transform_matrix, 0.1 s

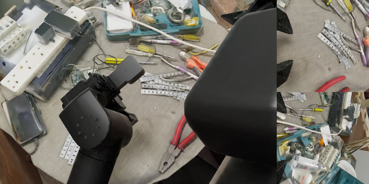R 271 -451 181, 77 29 -57, 37 -93 3, 95. L 323 -67 64, -9 -39 -92, -95 30 -3, 59. Camera 114 161 821, 25 -35 -90, -81 -59 0
right matrix: 0.526 0.369 0.766 0.271 0.231 -0.929 0.289 -0.451 0.818 0.025 -0.575 0.181; gripper: 0.095
left matrix: -0.284 -0.954 -0.094 0.323 -0.870 0.297 -0.392 -0.067 0.402 -0.030 -0.915 0.064; gripper: 0.059

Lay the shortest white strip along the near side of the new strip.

left matrix: -0.389 -0.912 -0.130 0.314 -0.825 0.408 -0.391 -0.094 0.410 -0.045 -0.911 0.065; gripper: 0.060
